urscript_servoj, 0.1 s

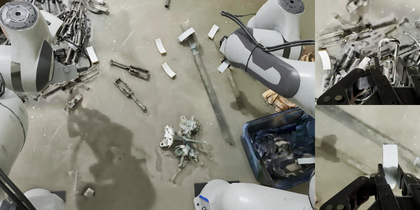R joints -14 -4 13 -141 1 134 38, 460 -316 158, -5 2 -100, 67 74 -2, 21. L joints 14 -10 -20 -151 -5 145 -18, 430 271 146, 5 1 -100, -26 97 0, 31. Camera 111 122 1046, 21 -20 -96, -5 -98 20
servoj([-0.2530, -0.0733, 0.2215, -2.4557, 0.0224, 2.3323, 0.6692]) # right
rq_move(193) # right
servoj([0.2502, -0.1793, -0.3520, -2.6392, -0.0921, 2.5256, -0.3135]) # left
rq_move(166) # left

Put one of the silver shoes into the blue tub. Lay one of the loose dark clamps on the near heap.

servoj([-0.3086, -0.2970, 0.1001, -2.6133, 0.0849, 2.2126, 0.4208]) # right
rq_move(255) # right
servoj([0.2998, 0.1022, -0.2870, -2.3209, 0.0269, 2.4230, -0.0368]) # left
rq_move(254) # left
